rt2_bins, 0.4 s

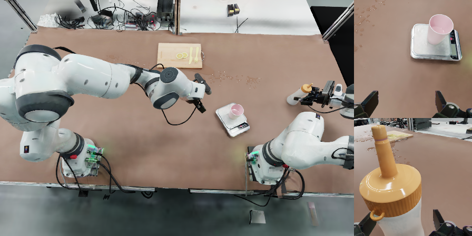R 403 -781 73, 50 71 -50, 81 -59 -4, 85. L 233 -137 194, 16 -45 -88, -87 -49 9, 85. Camera -231 -16 1026, 41 0 -91, 3 -100 2

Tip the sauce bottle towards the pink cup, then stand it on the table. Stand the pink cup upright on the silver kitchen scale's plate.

0 127 127 129 128 128 128 0 128 128 128 128 128 128 1
